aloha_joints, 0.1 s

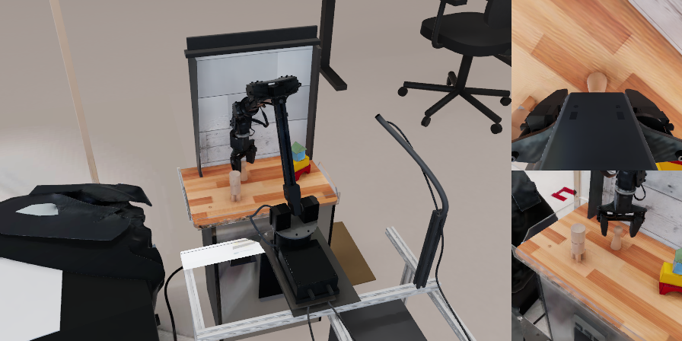R joints 6 23 16 3 53 -36, 336 23 55, -1 0 -100, 62 -79 -1, 55. Camera -748 310 839, 78 -23 -59, -28 -96 0
[0.101, 0.397, 0.279, 0.050, 0.920, -0.620, 0.98]

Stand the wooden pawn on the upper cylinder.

[0.107, 0.404, 0.283, 0.051, 0.909, -0.615, 0.27]
